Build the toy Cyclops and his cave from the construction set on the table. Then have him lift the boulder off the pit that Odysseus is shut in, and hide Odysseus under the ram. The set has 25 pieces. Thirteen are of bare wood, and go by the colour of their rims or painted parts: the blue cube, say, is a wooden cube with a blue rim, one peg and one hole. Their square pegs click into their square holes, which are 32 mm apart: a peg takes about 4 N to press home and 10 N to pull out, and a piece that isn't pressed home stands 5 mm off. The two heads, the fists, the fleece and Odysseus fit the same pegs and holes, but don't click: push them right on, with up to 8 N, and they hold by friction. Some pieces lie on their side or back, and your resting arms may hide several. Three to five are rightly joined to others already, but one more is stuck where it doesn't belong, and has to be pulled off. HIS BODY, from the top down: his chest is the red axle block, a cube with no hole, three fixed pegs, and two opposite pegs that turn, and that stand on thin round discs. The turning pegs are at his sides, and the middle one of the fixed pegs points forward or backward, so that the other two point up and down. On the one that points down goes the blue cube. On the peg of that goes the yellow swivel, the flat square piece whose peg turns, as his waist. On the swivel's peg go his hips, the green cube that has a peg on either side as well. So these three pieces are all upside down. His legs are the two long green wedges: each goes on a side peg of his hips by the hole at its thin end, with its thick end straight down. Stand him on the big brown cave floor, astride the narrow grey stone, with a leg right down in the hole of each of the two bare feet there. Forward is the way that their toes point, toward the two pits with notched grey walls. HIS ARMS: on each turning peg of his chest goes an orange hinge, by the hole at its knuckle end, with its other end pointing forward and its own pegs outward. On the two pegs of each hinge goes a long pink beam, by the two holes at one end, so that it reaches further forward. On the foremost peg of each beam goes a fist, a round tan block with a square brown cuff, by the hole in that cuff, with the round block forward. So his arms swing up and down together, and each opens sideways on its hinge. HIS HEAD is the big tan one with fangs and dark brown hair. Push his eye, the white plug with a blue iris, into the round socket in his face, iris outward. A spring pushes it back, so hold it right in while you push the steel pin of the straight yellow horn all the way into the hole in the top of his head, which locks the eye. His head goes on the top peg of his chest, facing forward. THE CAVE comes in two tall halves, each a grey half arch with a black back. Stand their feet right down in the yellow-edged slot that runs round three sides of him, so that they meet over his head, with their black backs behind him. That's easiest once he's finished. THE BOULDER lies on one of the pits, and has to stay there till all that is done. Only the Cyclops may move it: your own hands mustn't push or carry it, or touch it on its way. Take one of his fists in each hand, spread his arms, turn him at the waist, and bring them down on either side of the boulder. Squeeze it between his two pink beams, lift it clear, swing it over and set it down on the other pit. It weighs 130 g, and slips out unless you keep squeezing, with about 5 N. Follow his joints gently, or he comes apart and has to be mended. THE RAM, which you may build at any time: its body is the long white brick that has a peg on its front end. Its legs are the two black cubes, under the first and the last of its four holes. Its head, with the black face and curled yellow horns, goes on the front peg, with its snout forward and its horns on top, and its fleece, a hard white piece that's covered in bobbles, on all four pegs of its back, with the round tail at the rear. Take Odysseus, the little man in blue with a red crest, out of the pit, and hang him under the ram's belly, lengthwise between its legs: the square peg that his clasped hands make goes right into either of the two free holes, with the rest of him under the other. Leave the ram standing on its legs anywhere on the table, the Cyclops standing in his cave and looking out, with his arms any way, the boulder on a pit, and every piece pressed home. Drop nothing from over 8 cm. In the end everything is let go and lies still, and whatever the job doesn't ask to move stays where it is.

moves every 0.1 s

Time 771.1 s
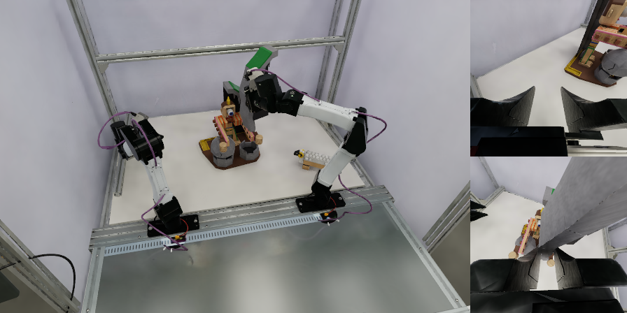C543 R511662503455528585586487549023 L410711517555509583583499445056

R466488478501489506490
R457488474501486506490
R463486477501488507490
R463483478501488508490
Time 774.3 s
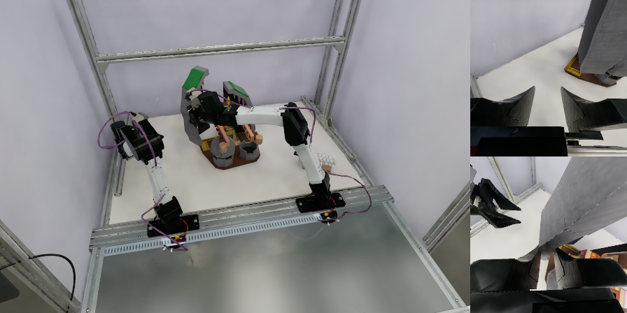C543 R450690511432532567567488574023 L410711517555509583583499445056

R498500519503513509490
R499500517503512508490
R500501514502512508490
R501498511502511509490
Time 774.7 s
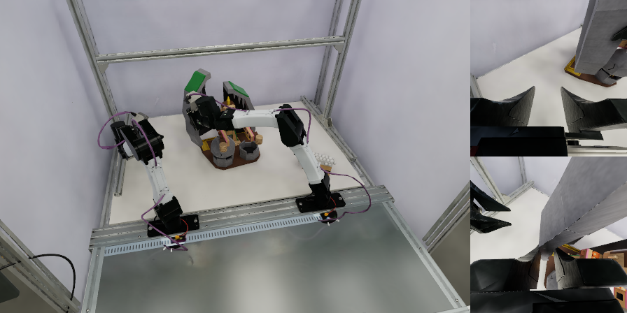C543 R450695515439531573574486566023 L410711517555509583583499445056

R501496509502511509490
R501495507502510509490
R500496504501508508490
R500498502501507507490
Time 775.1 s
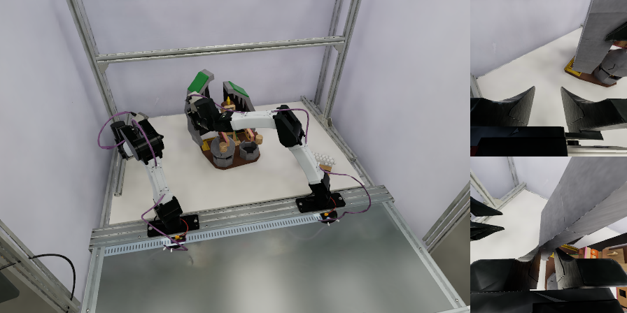C543 R451697518445528578579487560023 L410711517555509583583499445056

R500499502500506507490
R500499502501507507490
R500500501500506506490
R499498499501505506490
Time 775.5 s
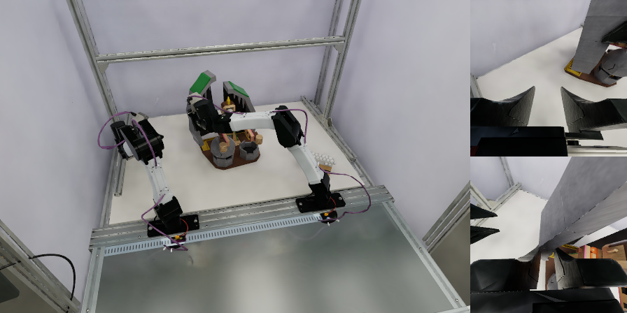C543 R452698520449528581582488556023 L410711517555509583583499445056

R498496499500503506490
R498494498501502506490
R498493498501502506490
R497493498501501506490
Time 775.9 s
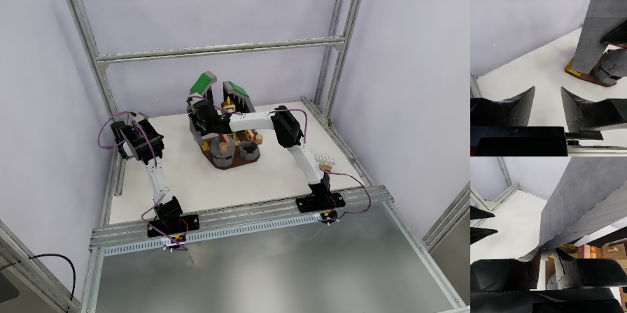C543 R452699520450528582583488554023 L410711517555509583583499445056

R498494498500501506490
R497494498500501506490
R497494497500501505490
R497494496500501505490
R497494497501501505490
R497494497501501505490
R497494498501501505490
R497494497500501505490
R499499499501504505490
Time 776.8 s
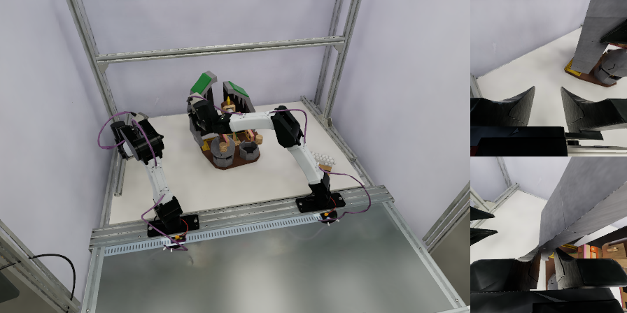C543 R453699520451527583583488554023 L410711517555509583583499445056

R501504499501507505490
R503509503501510506490
R505512505501511506490
R507513507501511506490
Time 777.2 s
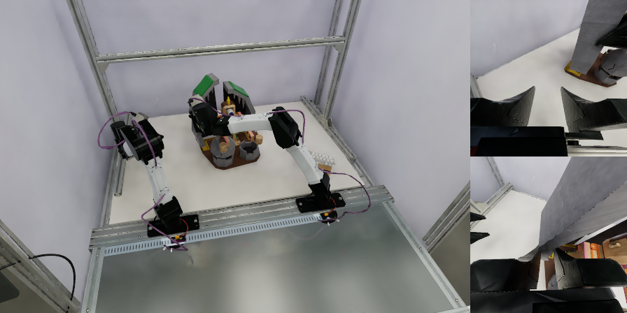C543 R454702522456527586587488548023 L410711517555509583583499445056

R508512508502511506490
R506506506502508506490
R505504506502507506490
R505502506501505506490
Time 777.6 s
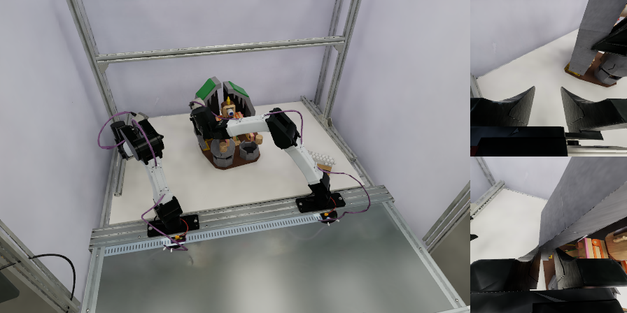C543 R455706524462526589590488542023 L410711517555509583583499445056

R505503507501505506490
R504503506501504505490
R505504507501504505490
R505504507501504505490
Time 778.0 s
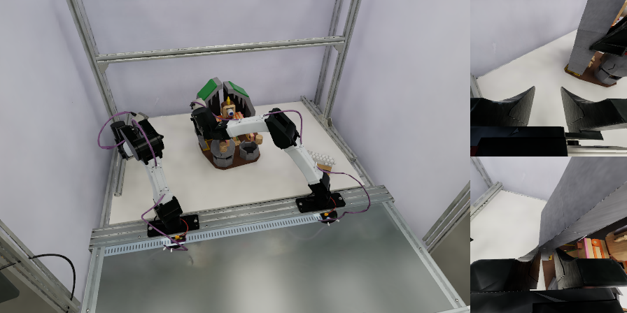C543 R456707526464525590591489540023 L410711517555509583583499445056

R505504507501504505490
R505503507501504505490
R505503507501504504490
R504502505501503504490
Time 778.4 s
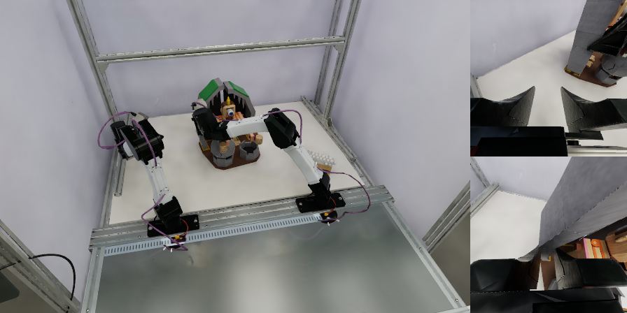C543 R457709527465524590592489538023 L410711517555509583583499445056

R503501503501503504490
R502500501501502504490
R502499500501502504490
R502499500501502504490
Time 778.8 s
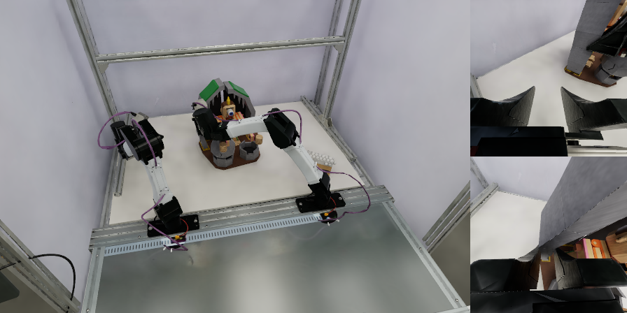C543 R457709528466524591592489538023 L410711517555509583583499445056

R502499500501502504490
R502498500501502504490
R502499500500502503490
R502499500500502503490
R502499500500502503490
R502499500500502503490
R502499500500502503490
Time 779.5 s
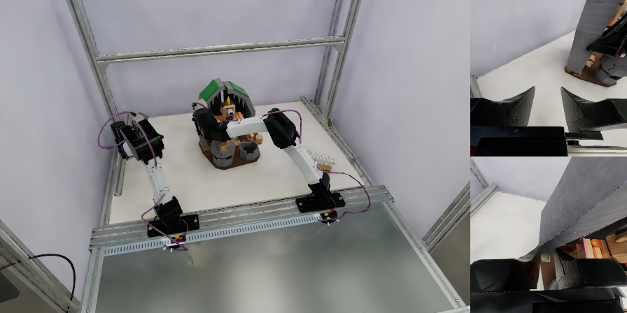C543 R457709528466524591592489537023 L410711517555509583583499445056

R502499500500502503490
R501499500500501503490
hold
hold
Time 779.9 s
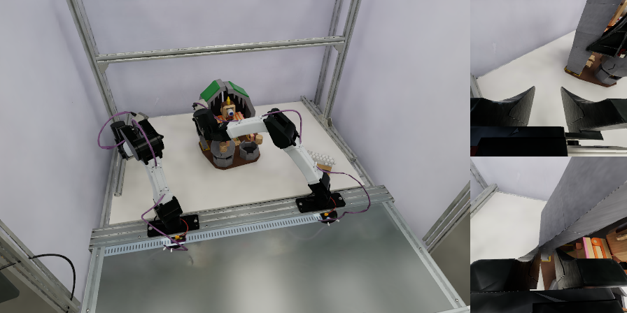C543 R458710528467524591593491536023 L410711517555509583583499445056

R500497500
R500497500
R500497500
R500496500
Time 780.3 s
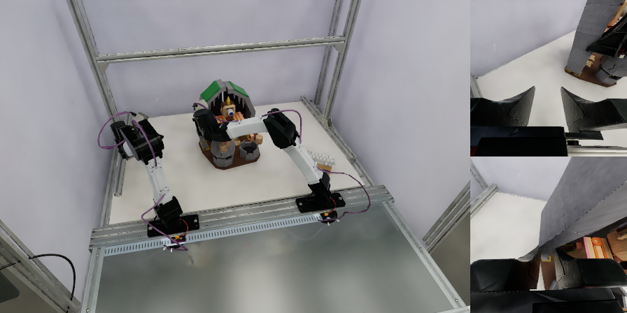C543 R458710528467524591593491536023 L410711517555509583583499445056

R500496500
R500496500
R502497502501501501490
R504498503
R504499503
R503499503
R502496502
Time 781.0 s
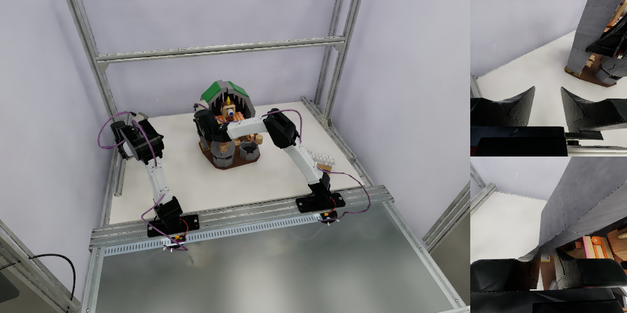C543 R458711529467524592593491535023 L410711517555509583583499445056

R501495501
R500495500
R500495500
R501495500
R501495500
R501495500
R500495500
R500495500
R500495500
R500495500
R500495500
R500495500
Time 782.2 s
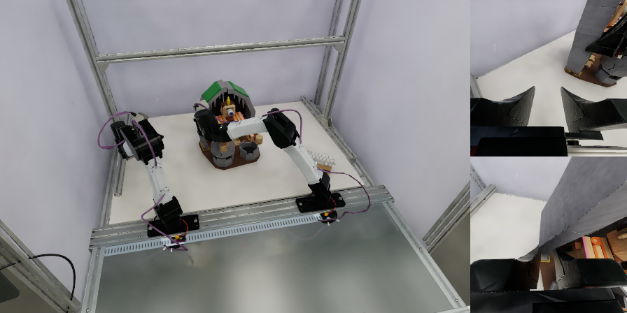C543 R458711529467523592593491535023 L410711517555509583583499445056

R501496500
R501496500
R501496500
R501496500
R500496500
R500496500
R501496500
R500496500
R501496500
R501496500
R501496500
R501496500
R501496500
R500496500
R500496500
R500496500
R500496500
R500496500
R500496500
R500496500
R500496500
R500499500
R500501500
R500505500
R501508500
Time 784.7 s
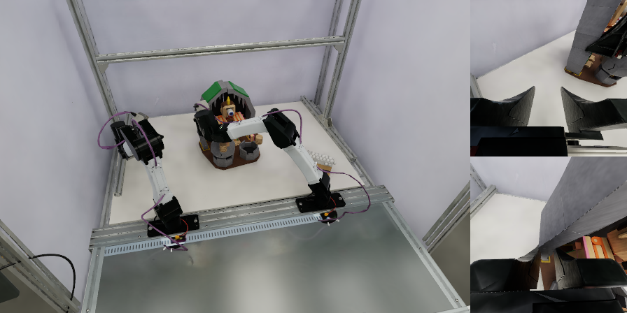C543 R458711529467523592593492535023 L410711517555509583583499445056

R501507500
R500508500
R500508501
R500508501
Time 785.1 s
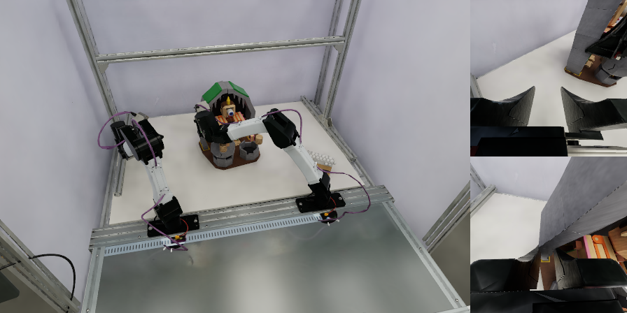C543 R459712529467522592593492535023 L410711517555509583583499445056

R499508500
R499507500
R499507500
R499507500
R499507500
R499507500
R499507500
R499507500
R499506500
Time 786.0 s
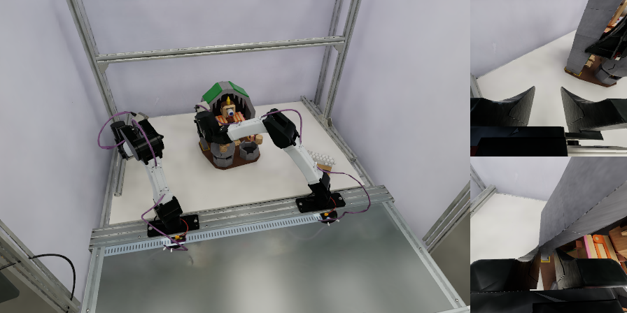C543 R459712529467522592593492535023 L410711517555509583583499445056

R499506500
R499506500
R499506500
R499506500
R499505500
R499505500
R499505500
R499505500
R499505500
R499504500
R500502500
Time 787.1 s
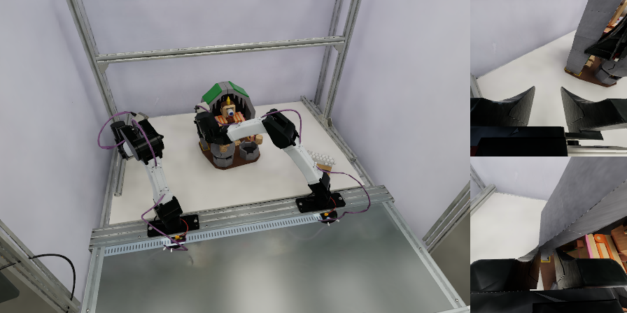C543 R459713529467522592593492535023 L410711517555509583583499445056

hold
hold
R500502500
R500502500
R500502500
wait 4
R500502500500500499516
R500502500500500499516
R500502500500500499515
R501502500
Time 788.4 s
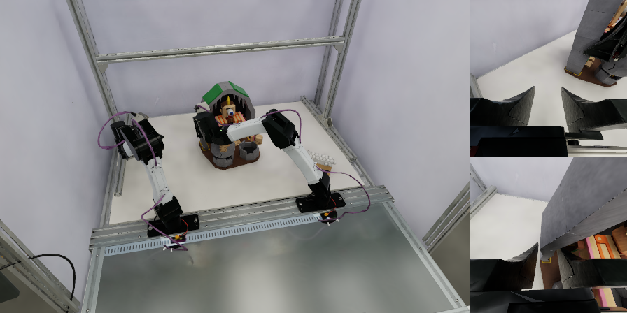C543 R458713529467521592593493535038 L410711517555509583583499445056

R501503499
R501503499
R501503499
R502502499
R501502499
R502502499
R502502499
R502501499
R502502499
R502502499
R501502499
R501502499
R502502499
R502502499
R502501499
R501502499
R502499491 L500500500500500500505
R503497484499499499500 L500500500500500500505
R505493477
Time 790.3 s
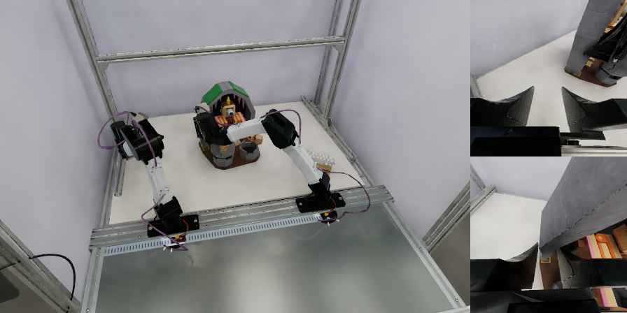C543 R458714529467521592593492535038 L410711517555509583583499445060

R508488474498499499500
R505471470498497502500 L512494496497498501500
R504459467497496504500 L524488492494496502500
R505453464494494505500 L535484487491493503500
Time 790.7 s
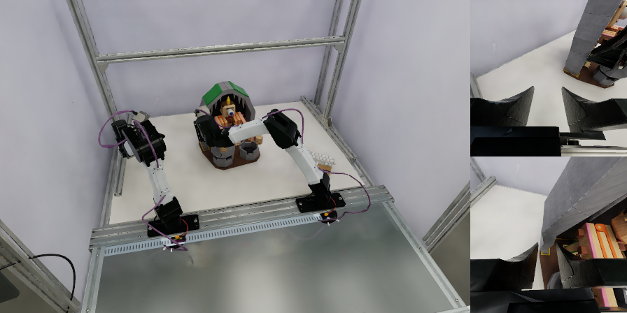C543 R460715524466524591592489537038 L412709516554510583584498446060

R505451464492492505500 L541484484489492504500
R506462472493494504500 L527498488489492502500
R509464471492492502500 L522507488486491501500
R512465467490490500500 L522512487483489500500
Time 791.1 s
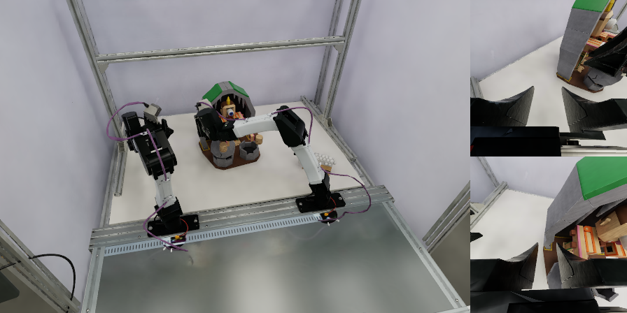C543 R461704517460528587590494543038 L424700512550517585586501450060

R511469468491490500500 L521512487484491500500
R517462465490488500500 L526504485486491502500
R522460464490487501500 L523502485486490502500
R524465465490488499500 L522504486486490502500
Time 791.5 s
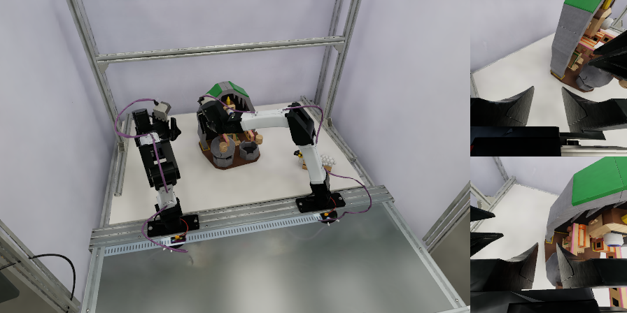C543 R465695510453535581586496552038 L434698508545527585589498454060

R531469466490488498500 L525501485486490502500
R536474468489488497500 L522498486486489502500
R538482470489489496500 L519495488487489502500
R542485471489489495522 L518493489488489502500
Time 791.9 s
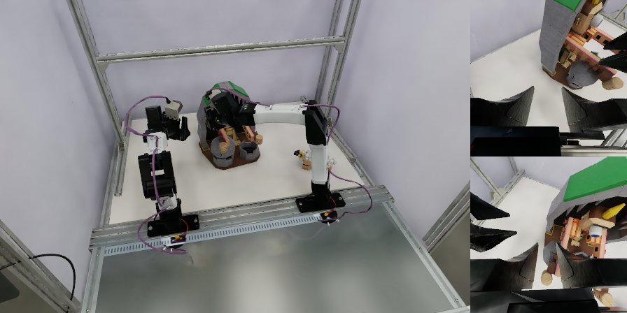C543 R473687502445541573579498561041 L444696503540537584591497458060

R546488474490490495522 L517494488488488502500
R548492477490491494516 L517497488489488502500
R551494479491492494500 L518498488489488503500
R551495479491493494500 L517498488490487503500
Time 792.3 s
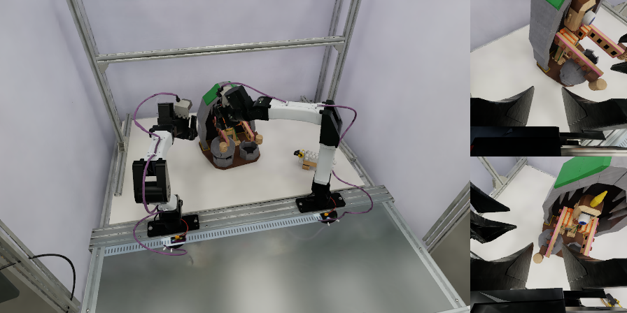C543 R486684498443549566575500566060 L453695499535546582593496462060

R549499480491494493500 L515497490490488503500
R551504483490497493500 L515498490491487503500
R552508486490499492500 L515498490491487503500
R551513487490501492500 L516499491491487503500
